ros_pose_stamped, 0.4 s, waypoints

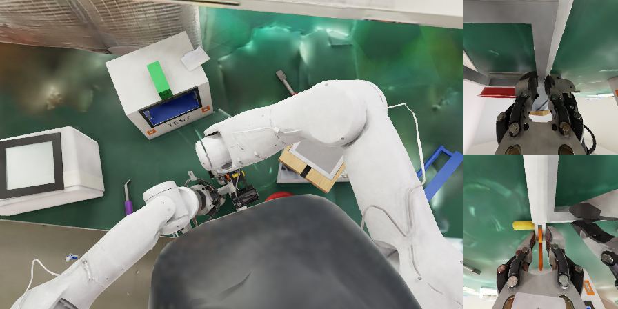R 331 -47 26, -10 -1 -99, -8 100 0, 20. L 280 6 45, 4 -42 -91, 99 11 0, 12. Camera 179 -8 1038, 19 -7 -98, -34 -94 0
right_pose: {position: {x: 0.3306, y: -0.0470, z: 0.0264}, orientation: {x: 0.039, y: -0.998, z: 0.004, w: 0.052}}
right_gripper: {position: 0.0197}
left_pose: {position: {x: 0.2795, y: 0.0055, z: 0.0452}, orientation: {x: 0.650, y: 0.729, z: -0.146, w: 0.161}}
left_gripper: {position: 0.0124}

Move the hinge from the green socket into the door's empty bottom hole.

right_pose: {position: {x: 0.3300, y: -0.0463, z: 0.0261}, orientation: {x: 0.039, y: -0.998, z: 0.004, w: 0.052}}
right_gripper: {position: 0.0322}
left_pose: {position: {x: 0.2806, y: 0.0062, z: 0.0448}, orientation: {x: 0.649, y: 0.729, z: -0.144, w: 0.162}}
left_gripper: {position: 0.0000}
